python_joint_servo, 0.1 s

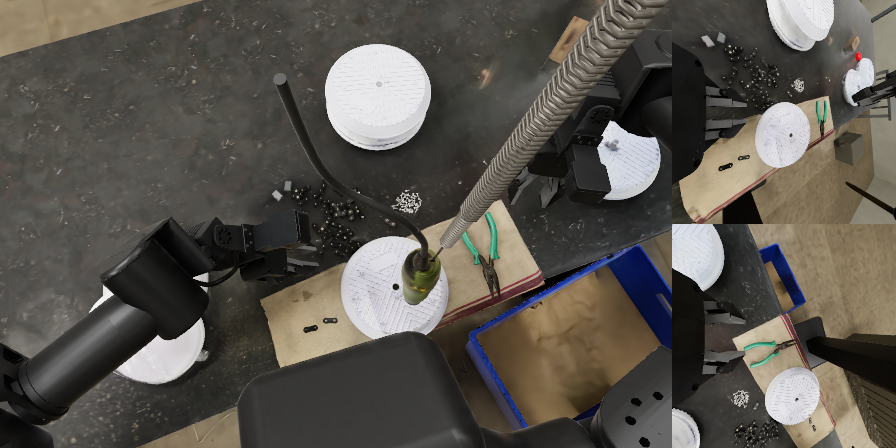R joints -64 -69 81 -78 -7 -64 88, 326 -373 109, -32 21 -92, 35 93 9, 45. L joints -40 42 -63 -123 17 49 -48, 333 -3 64, -8 -63 -77, -99 14 0, 20. Camera 132 2 953, 26 -7 -96, -27 -96 0
right.servo_j([-1.122, -1.209, 1.406, -1.362, -0.127, -1.120, 1.543])
right.gripper.move(0.045)
left.servo_j([-0.699, 0.741, -1.105, -2.141, 0.292, 0.860, -0.844])
left.gripper.move(0.020)

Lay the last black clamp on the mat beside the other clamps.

left.servo_j([-0.774, 0.663, -1.141, -1.909, 0.203, 0.687, -0.992])
left.gripper.move(0.022)
